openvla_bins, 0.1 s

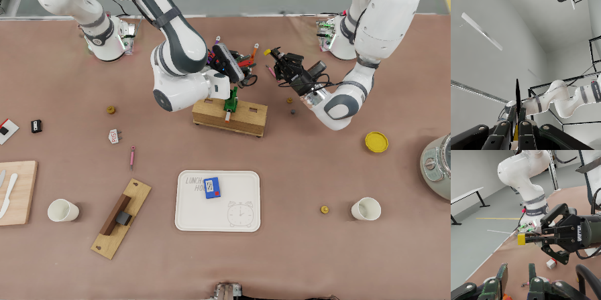R 79 -290 933, 71 -46 54, 55 84 0, 26. L 168 -331 966, -71 -69 -14, -46 30 84, 4. Camera 1050, -2 -33 -94

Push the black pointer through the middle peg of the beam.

133 125 125 128 128 128 79 128 128 128 128 128 128 0
